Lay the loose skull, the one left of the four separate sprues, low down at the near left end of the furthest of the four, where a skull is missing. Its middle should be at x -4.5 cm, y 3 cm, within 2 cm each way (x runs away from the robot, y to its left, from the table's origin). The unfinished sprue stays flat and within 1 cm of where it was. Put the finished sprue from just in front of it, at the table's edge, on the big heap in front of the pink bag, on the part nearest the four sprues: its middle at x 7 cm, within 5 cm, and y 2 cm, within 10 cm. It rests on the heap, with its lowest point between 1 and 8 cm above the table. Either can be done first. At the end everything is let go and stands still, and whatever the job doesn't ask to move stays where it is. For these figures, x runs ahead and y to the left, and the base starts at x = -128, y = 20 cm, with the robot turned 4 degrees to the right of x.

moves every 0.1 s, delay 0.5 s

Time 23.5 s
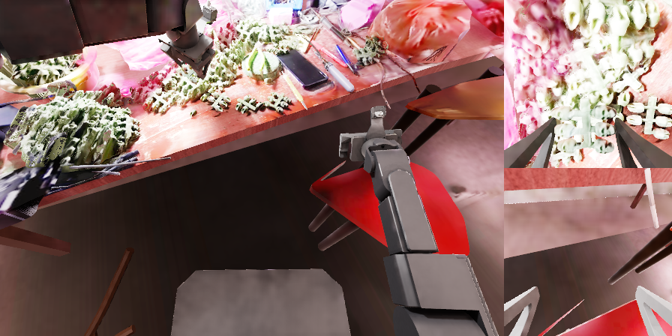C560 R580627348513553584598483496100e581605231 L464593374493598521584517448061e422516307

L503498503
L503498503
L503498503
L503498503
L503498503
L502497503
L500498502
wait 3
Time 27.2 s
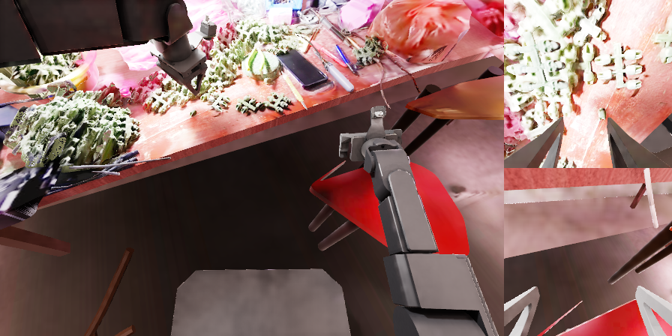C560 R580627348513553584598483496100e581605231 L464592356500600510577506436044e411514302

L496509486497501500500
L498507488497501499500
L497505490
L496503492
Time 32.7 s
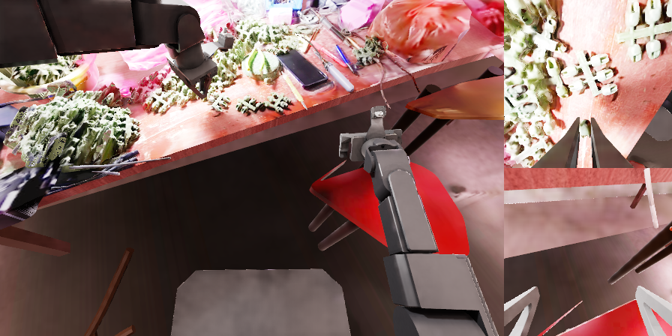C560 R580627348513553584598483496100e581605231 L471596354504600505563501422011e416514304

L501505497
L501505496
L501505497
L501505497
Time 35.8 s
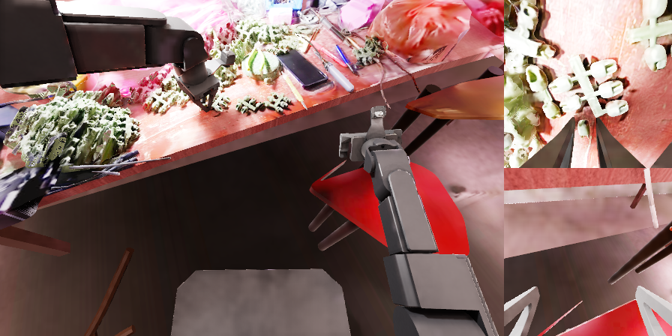C560 R580627348513553584598483496100e581605231 L471605354505600504562500421022e418520305

L499493500
L499486500
L500481498
L499475499
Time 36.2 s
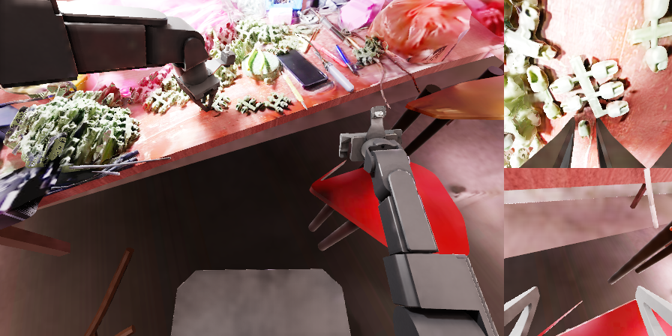C560 R580627348513553584598483496100e581605231 L471605354504600504562500422022e418519305

L499466492500501498511
L494461485500500498511
L493454482501499498518
L495452479501500498513
L499461483501501498512
L499472487501501498506
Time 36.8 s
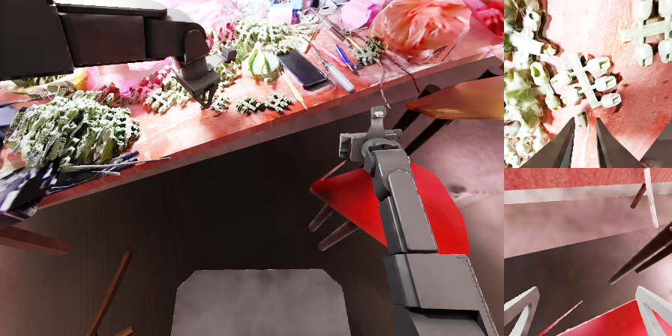C560 R580627348513553584598483496100e581605231 L471599352502600502561500421026e416516304

L498485493e493486494
L498490496e495489495
L495494499
L497497498
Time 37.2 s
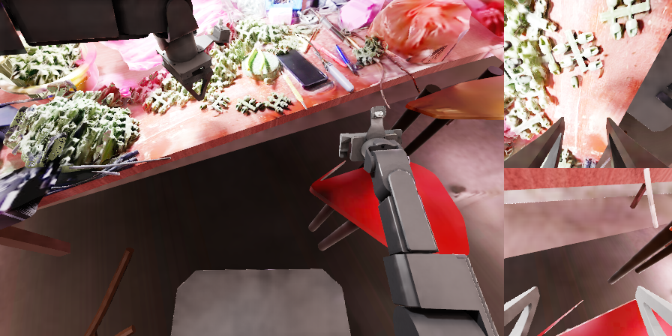C560 R580627348513553584598483496100e581605231 L469584346502600503562501422046e411508301

L496497498
L496497498
L497497498
L496497498
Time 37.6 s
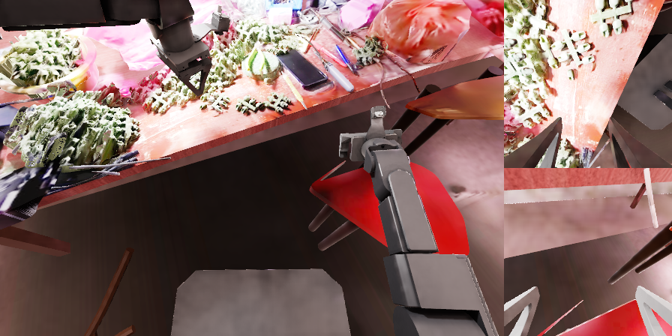C560 R580627348513553584598483496100e581605231 L470581345503600503562500421049e409505299

L496497498
L496497498
L496497498
L496497498
L497497499
L498498500
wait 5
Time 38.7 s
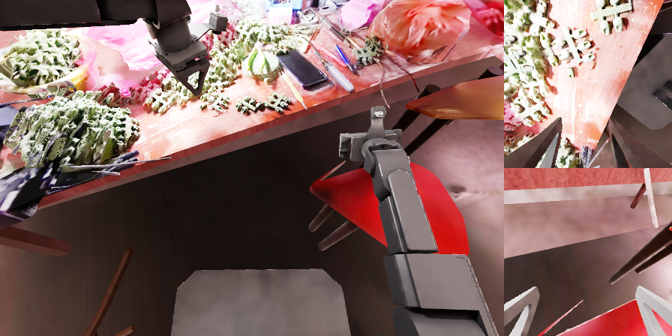C560 R580627348513553584598483496100e581605231 L469580345503600503562500422049e408504299

hold
hold
hold
hold
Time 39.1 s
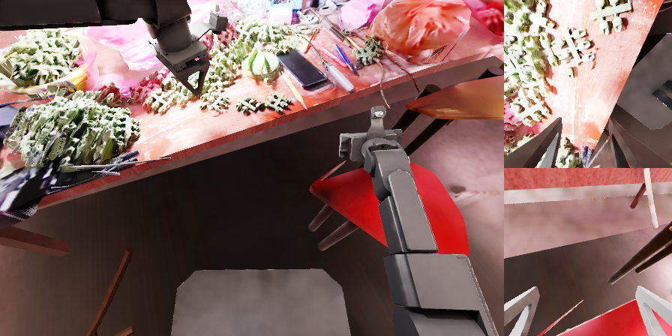C560 R580627348513553584598483496100e581605231 L469580344504600503562500422049e408504299

hold
hold
hold
hold
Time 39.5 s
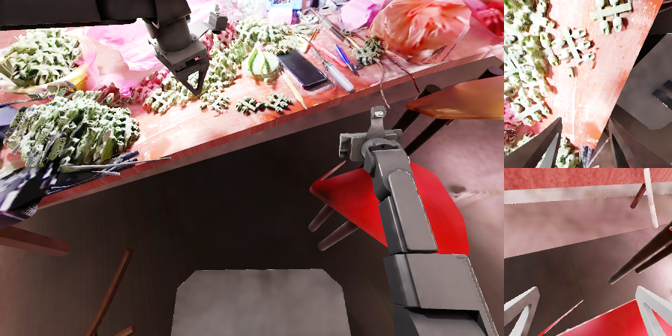C560 R580627348513553584598483496100e581605231 L469580344504600503562500422049e408504299

done
